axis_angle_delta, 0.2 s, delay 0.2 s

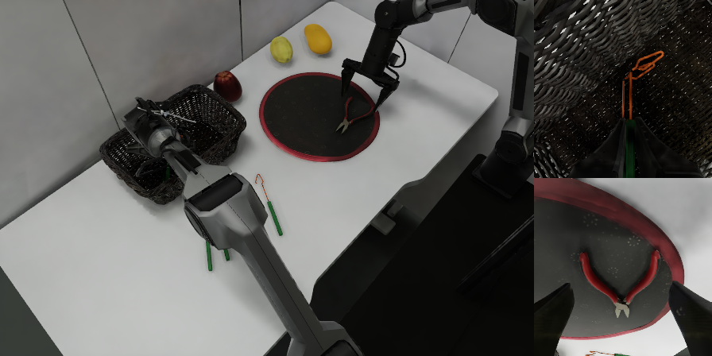R 351 -258 43, -6 34 -94, -99 -16 1, 87. L 558 193 34, 24 -22 -94, -65 -76 1, 7. Camera -14 451 839, 38 -39 -84, -71 -71 1

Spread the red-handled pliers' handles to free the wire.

right gripper: 8.8
left position: -0.2 -0.1 -0.1; rotation: -0.60 0.78 -0.19 0.5; gripper: 0.0
